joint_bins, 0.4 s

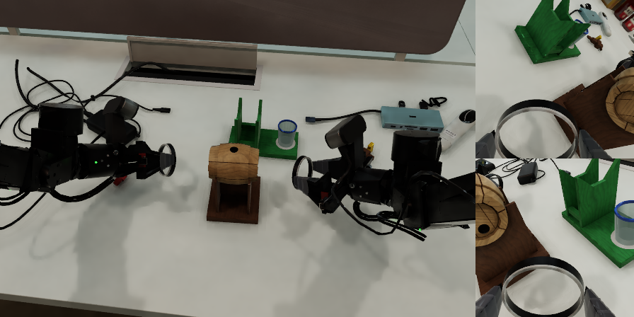R joints 7 115 59 25 -53 -12, 446 -121 70, 42 84 -34, 82 -51 -25, 60. L joints -7 112 58 18 44 -13, 453 135 68, 50 -76 -41, -49 -65 59, 60. Camera -37 -53 611, 68 7 -73, 11 -99 0

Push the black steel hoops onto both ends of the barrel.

131 157 132 208 88 152 138 128 145 119 191 162 137 139
